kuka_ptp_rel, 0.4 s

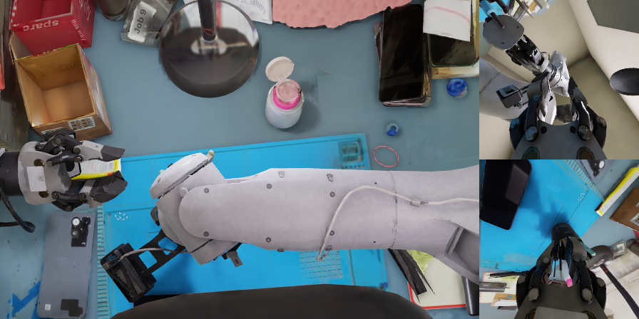R joints -15 -79 -2 -97 -39 -37 73, 313 86 123, 8 20 -98, 79 58 19, 18. L joints 73 -54 -78 -84 -47 50 -81, 360 149 254, 0 -100 0, 83 0 56, 30. Camera 189 1 1022, 23 -1 -97, -4 -100 0

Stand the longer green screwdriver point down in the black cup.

R: PTP_REL {A1 1.43, A2 0.00, A3 -2.58, A4 1.35, A5 -1.08, A6 0.30, A7 -3.44}
R: GRIP(10.0)
L: GRIP(29.7)
